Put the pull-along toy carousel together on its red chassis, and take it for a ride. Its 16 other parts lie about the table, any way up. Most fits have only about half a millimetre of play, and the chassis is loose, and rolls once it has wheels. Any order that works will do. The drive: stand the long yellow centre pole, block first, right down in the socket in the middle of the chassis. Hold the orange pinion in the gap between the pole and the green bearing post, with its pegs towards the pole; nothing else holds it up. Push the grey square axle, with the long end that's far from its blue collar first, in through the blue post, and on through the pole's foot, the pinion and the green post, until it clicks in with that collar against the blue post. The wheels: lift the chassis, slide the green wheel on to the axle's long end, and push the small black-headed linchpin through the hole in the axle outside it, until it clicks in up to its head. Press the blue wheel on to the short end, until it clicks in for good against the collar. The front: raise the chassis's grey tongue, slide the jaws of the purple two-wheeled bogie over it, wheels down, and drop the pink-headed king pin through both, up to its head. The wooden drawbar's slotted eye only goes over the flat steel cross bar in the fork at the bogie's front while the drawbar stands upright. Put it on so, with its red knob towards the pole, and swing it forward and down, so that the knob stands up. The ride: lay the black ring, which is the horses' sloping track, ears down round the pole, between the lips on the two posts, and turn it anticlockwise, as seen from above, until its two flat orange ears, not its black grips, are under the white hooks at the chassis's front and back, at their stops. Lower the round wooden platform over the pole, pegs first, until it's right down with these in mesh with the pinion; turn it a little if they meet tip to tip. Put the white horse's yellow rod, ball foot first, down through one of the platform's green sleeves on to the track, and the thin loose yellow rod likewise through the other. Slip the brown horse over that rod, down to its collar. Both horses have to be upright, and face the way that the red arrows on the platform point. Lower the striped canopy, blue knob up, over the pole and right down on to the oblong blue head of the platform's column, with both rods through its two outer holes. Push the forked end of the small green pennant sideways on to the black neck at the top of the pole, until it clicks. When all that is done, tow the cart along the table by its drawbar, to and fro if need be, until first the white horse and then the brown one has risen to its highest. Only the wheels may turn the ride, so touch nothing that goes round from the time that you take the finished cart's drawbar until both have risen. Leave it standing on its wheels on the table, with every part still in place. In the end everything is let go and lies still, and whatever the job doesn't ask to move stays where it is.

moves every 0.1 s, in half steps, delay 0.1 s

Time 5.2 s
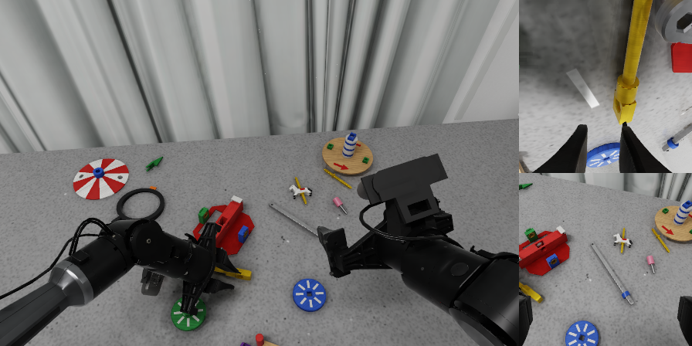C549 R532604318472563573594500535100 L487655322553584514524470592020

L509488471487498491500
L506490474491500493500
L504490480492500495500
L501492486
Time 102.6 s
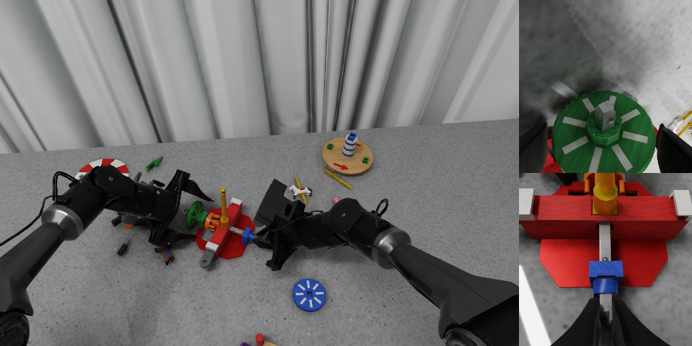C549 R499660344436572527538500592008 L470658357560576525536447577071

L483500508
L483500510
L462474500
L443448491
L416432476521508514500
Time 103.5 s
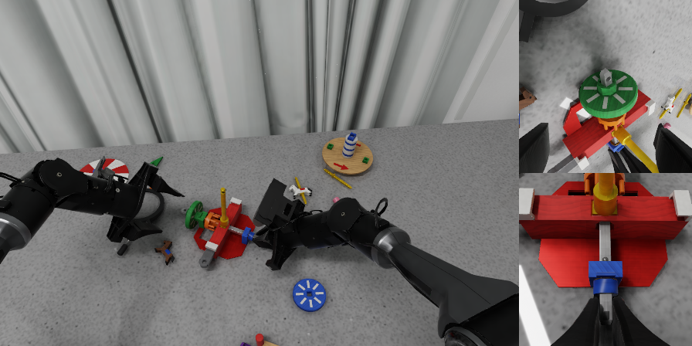C549 R499660345436572527538499593008 L455643350555577532551439560068

R498500500496502498500 L418504470553540553494
L422514477551540555494
L424520479549540557494
L427528483547542559494
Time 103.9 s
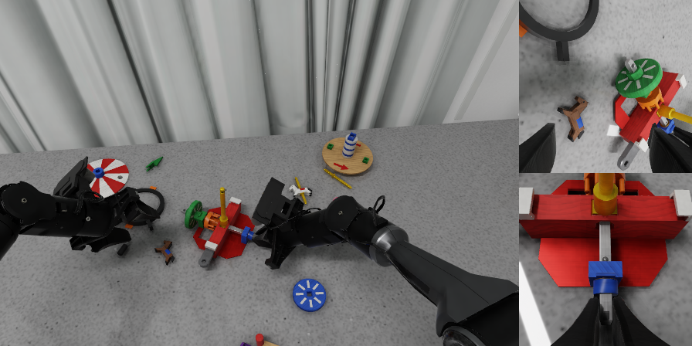C549 R499660345437573526538499593008 L444642340543580542580445522058

L429534485545542560494
L432542492542542562494
L434548494540540562494
L442550503535536557494
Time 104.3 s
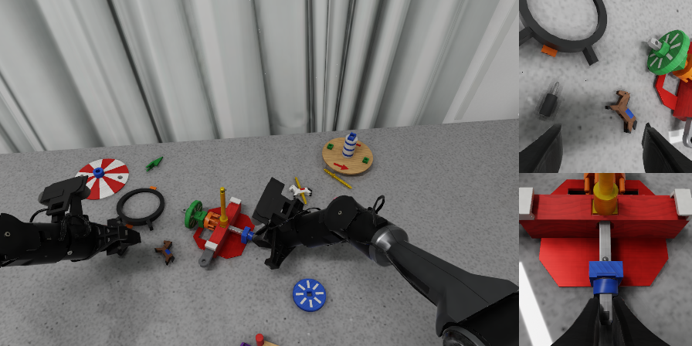C549 R499660345437574526538500592008 L437646334533580550594469487050

L447552511529532555494
L456552520522524544494
L462550525519518538494
L470538523512510525494
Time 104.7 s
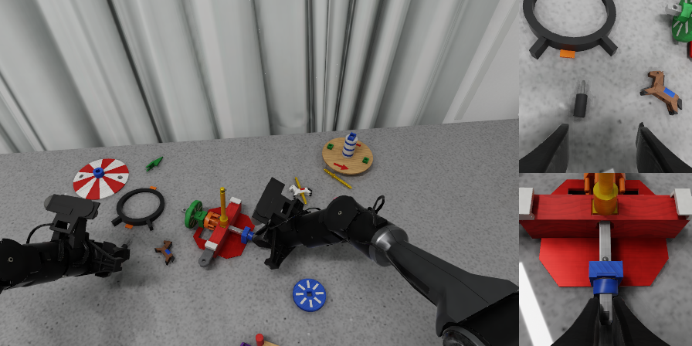C549 R499660345437574526538500592008 L433652334526579555594492468041

L476530520506502517495
L478524518503500512500
L478524518503498510500
L478524518501498510500
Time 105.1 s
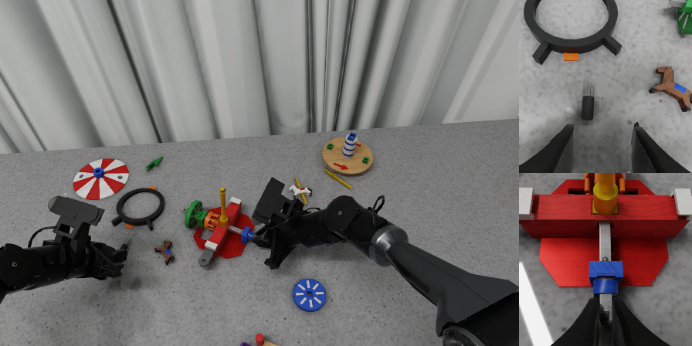C549 R499660345437574526538500592008 L433652334525579557594496465036

L478524518501498508500
L483518512501498508500
L485510509501498506500
L489504505
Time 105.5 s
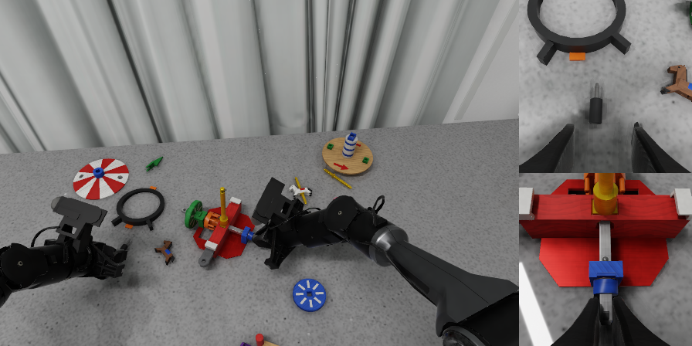C549 R499660345437574526538500592008 L431655336522579557594500465036

L494502501
hold
hold
hold
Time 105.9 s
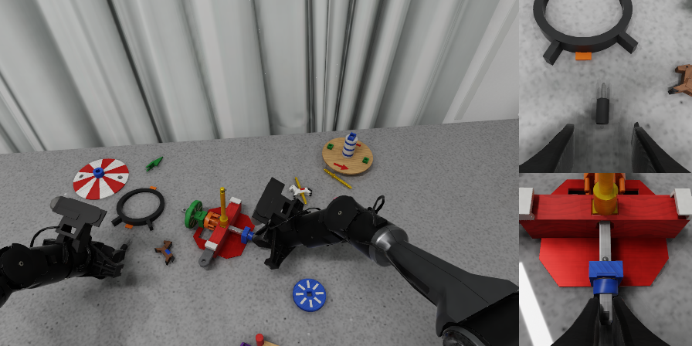C549 R499660345437574526538500592008 L430656336521579557594500465036

hold
L503510508
L506522519
L508530525
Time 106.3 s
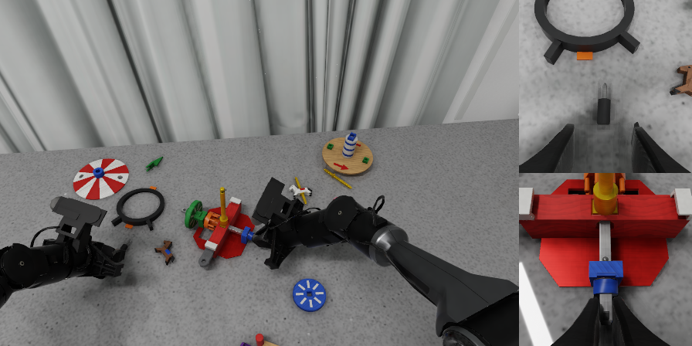C549 R499660345437574526538500592008 L430657337520580557594500466036

L512530525
L516522522502502498500
L514514519
L513506515
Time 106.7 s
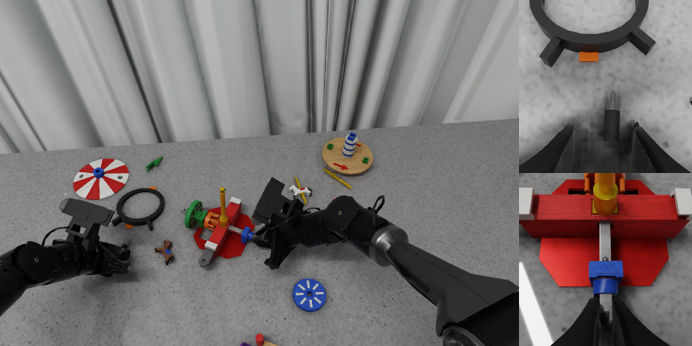C549 R499660345437574526538500592008 L430662340520580556594500467036

L513502511
L513496509
L511492507
L512492503
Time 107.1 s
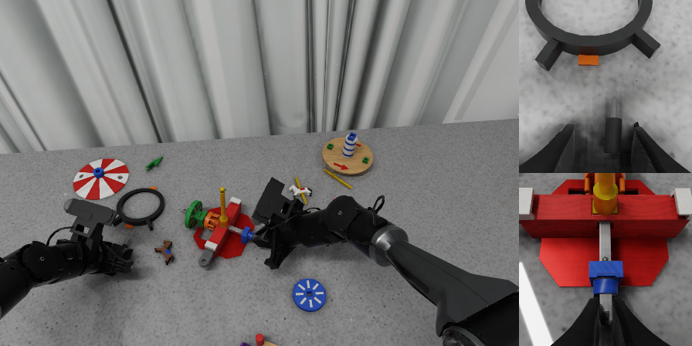C549 R499660345437574526538500592008 L431664341520580557595500467036

L510494503
L510494503
L510492503
L510494503
L508494503
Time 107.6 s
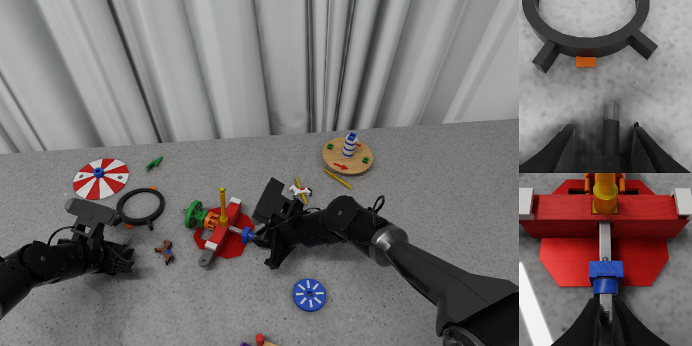C549 R499660345437574526538500592008 L431664342520580557594500467036

L504494500
L502496500
hold
L500498500500500500464
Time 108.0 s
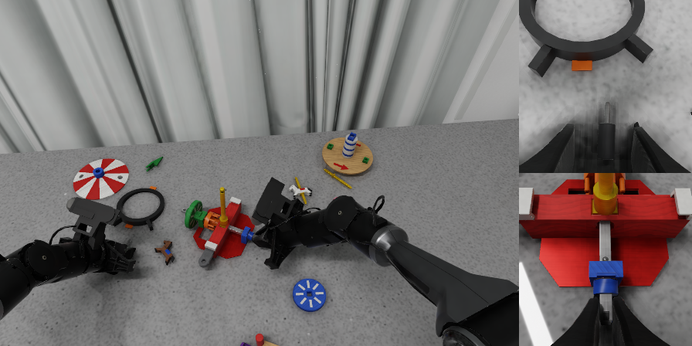C549 R499660345437574526538500592008 L432664342521579557594500466036

L500498500500500500464
L500498500500500500481
L500500498500500500492
L500500498500500500492
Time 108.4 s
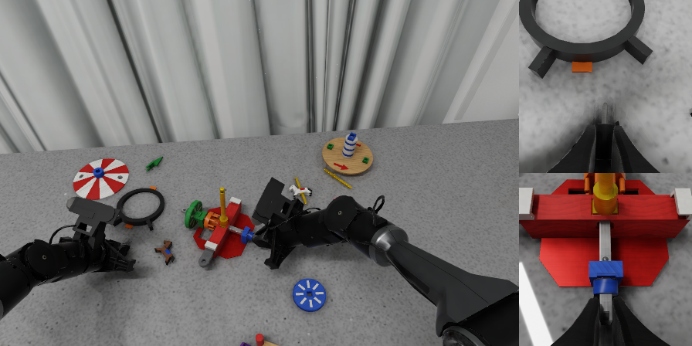C549 R499660345437574526538500592008 L432664342521579557594500466010

L500500498500500500492
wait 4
L500470500
L500440500
L501426494494482481492
L501430488487464465492
L501446488478452452492
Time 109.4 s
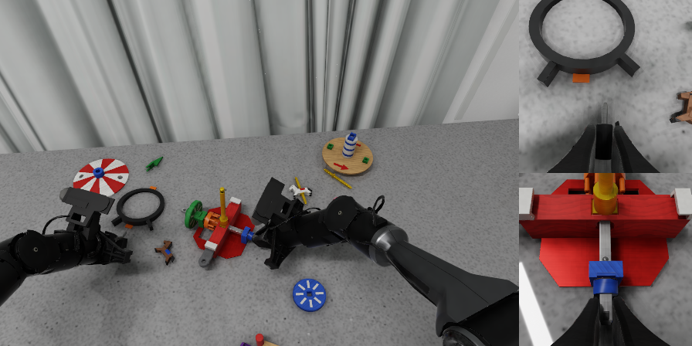C549 R499660345437574526538500592008 L433655341523579557595494470010

L499456494475448447492
L498462500473446445492
L502466502473446445492
L506468505471446445492
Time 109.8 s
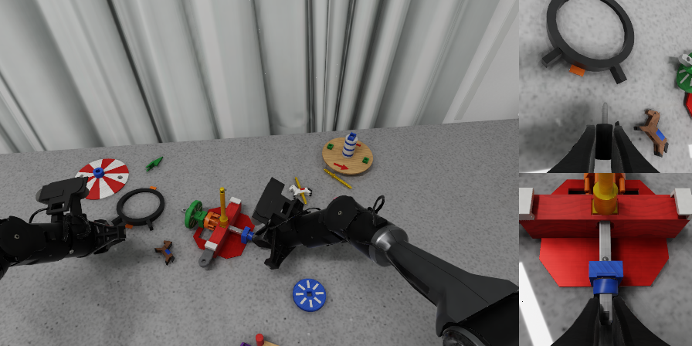C549 R499660345437574526538500592008 L434648340529580553594466501010

L509472507469446445492
L511476509467448445492
L513482511465448445492
L515484513463448444492
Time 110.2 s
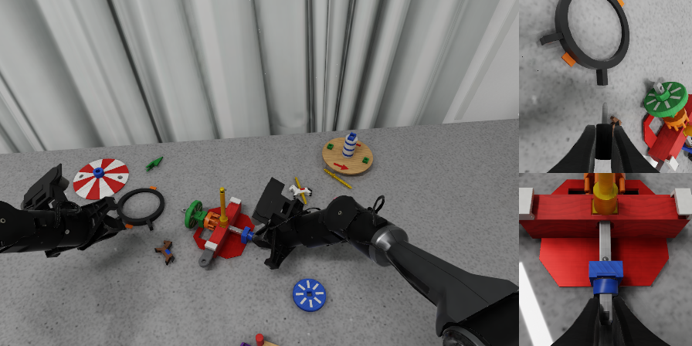C549 R499660345437574526538500592008 L436642341536579550576444534010

L515484513461450444492
L519486516459450444492
L522488518459452444492
L524492518457454446492
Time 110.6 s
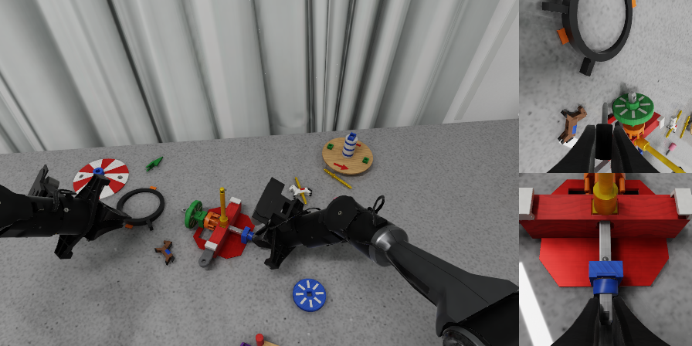C549 R499660345437574526538500592008 L439638344545577546539437567010

L528492519457456448492
L530494521456458450492
L532496521458460452492
L536500519460466454492
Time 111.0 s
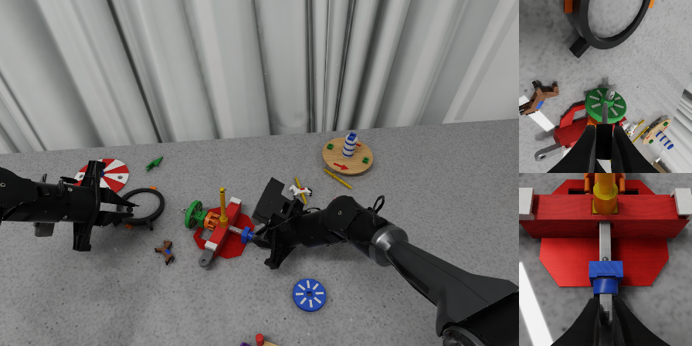C549 R499660345437574526538500592008 L442637348552574542509446584010

L542502520462470456492
L546504518464474460492
L548504519465476463492
L551506517467478467492
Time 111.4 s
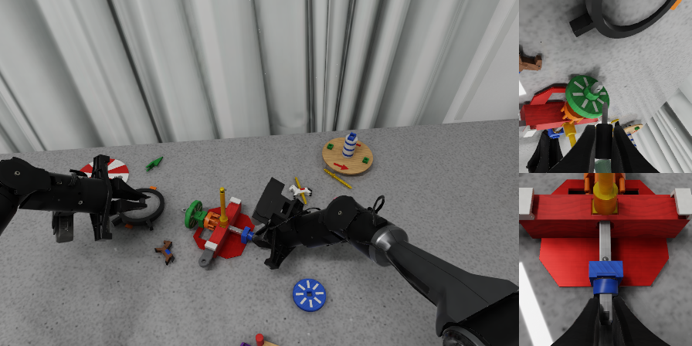C549 R499660345437574526538500592008 L446639353558571539483463592010

L551508517469482467492
L553512517473484471492
L553512517474486474492
L549510513478488476492
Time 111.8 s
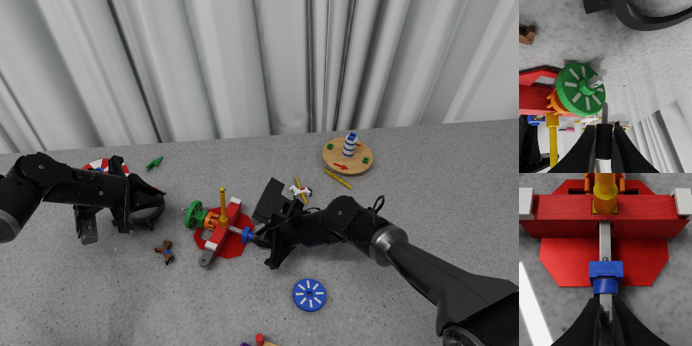C549 R499660345437574526538500592008 L454643357563569535468482593010

L545508514484490478492
L537502511488492483492
L533498507491494485492
L524492502493496487492
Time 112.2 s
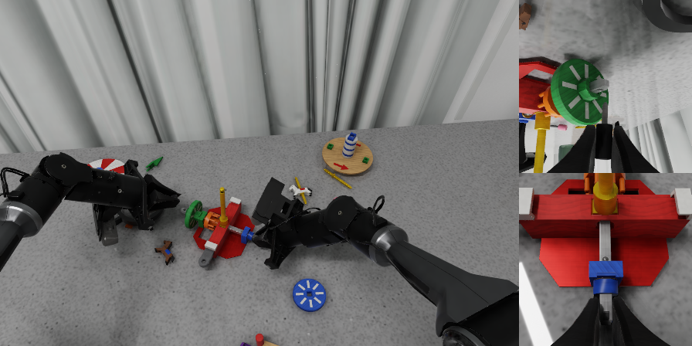C549 R499660345437574526538500592008 L459647360565568533463490592010

L516486497497498490492
L512484497497500492492
L513482495499500492492
L511484495497500492492
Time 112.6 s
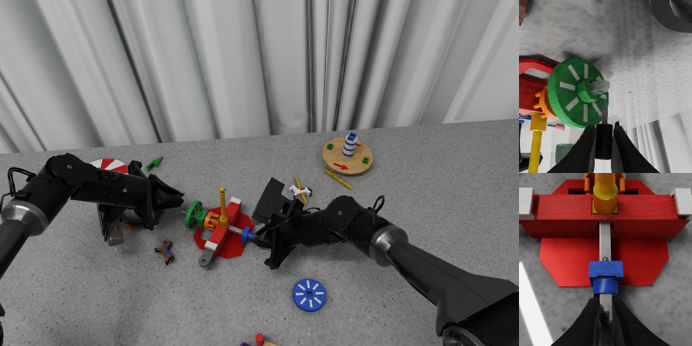C549 R499660345437574526538500592008 L460647360566568533462492592010

L511484493497500492492
L509486493499500492492
L507488495
L505492494
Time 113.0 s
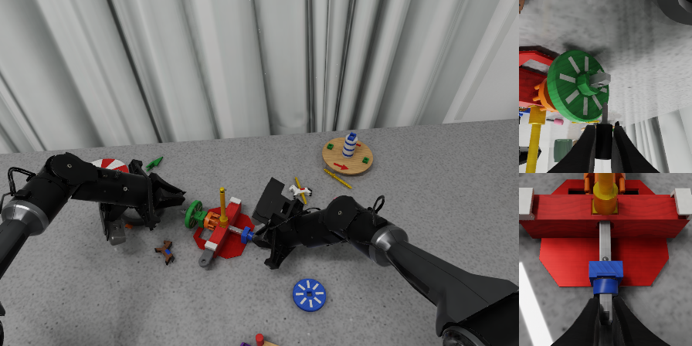C549 R499660345437574526538500592008 L461646361567566534461493592010

L501496494
L500498496
hold
L498502496
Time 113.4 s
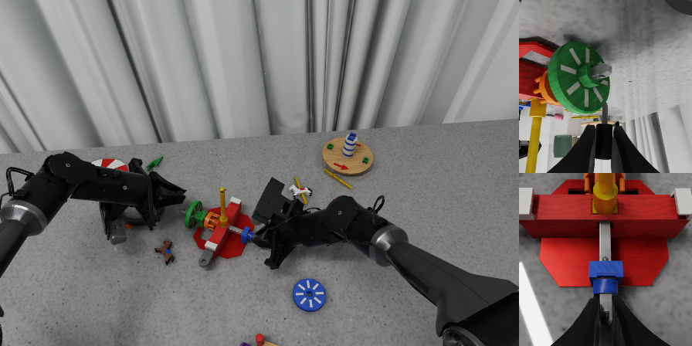C549 R499660345437574526538500592008 L461645361568565534460493592010

L498504498
hold
hold
hold
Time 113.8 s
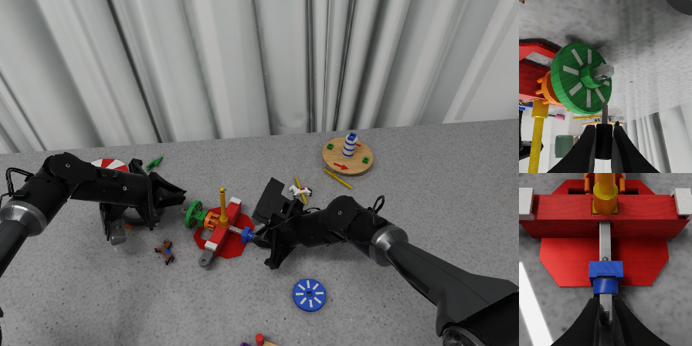C549 R499660345437574526538500592008 L461645360568565534461493592010

L500508500498500500492
L500514502496500500492
L500518502
L502522502494500499492
L502526504494500499492
L500524504
L500518502
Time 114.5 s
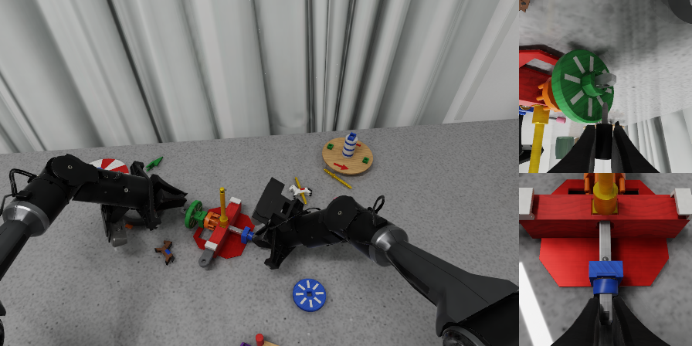C549 R499660345437574526538500592008 L462648360568566532461495592010

L500512502
L498510502
L500510502
L500510504
L498508504
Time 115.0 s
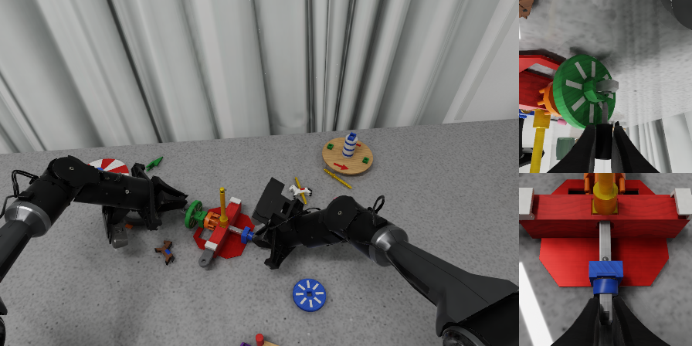C549 R499660345437574526538500592008 L462648360569566532462496592010

L500504502
L500500502
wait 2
L498504502
L496510504
L496512504
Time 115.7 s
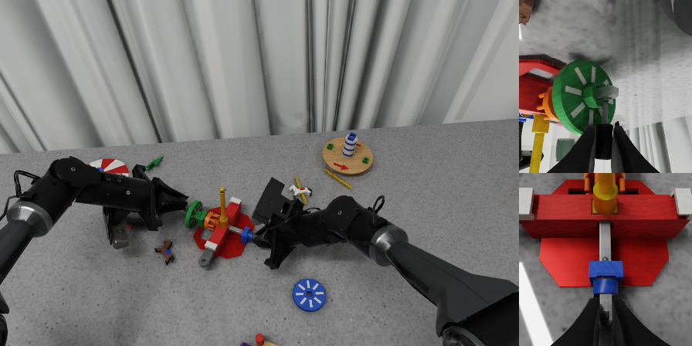C549 R499660345437574526538500592008 L462650360569566531462496592010

L496516502
L496518502
L496518502
L496520502
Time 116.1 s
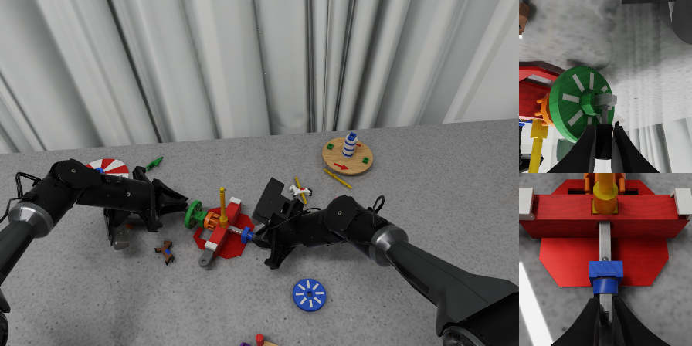C549 R499660345437574526538500592008 L461651360569565531462496592010

L496522502
L496520502
L496524500
L494522497496498504492
